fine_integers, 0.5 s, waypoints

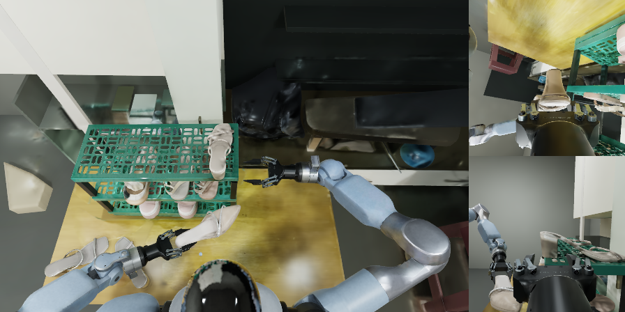R 460 -58 484, 0 100 0, 100 0 1, 69. L 272 138 314, 44 -86 -27, 85 49 -20, 57. Camera 22 -17 1361, 49 0 -87, 1 -100 1
45976,-5829,48407,-12072,-12101,-12193,6877,27243,13789,31388,8401,17504,-8974,5745

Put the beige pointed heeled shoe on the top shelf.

45984,-5833,48432,-12080,-12106,-12180,6992,28393,23370,47049,7398,17590,-6719,1666
